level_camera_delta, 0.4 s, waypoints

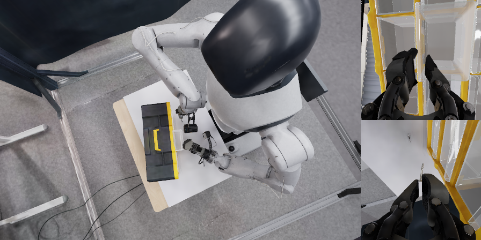R 3 1004 249, -17 99 -2, -98 -17 -12, 4. L 17 1052 87, -90 -15 42, -18 98 -3, 10. Camera 1244, -1 98 21, 100 1 0

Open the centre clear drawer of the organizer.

R500500501500500500496 L525500503500500500490
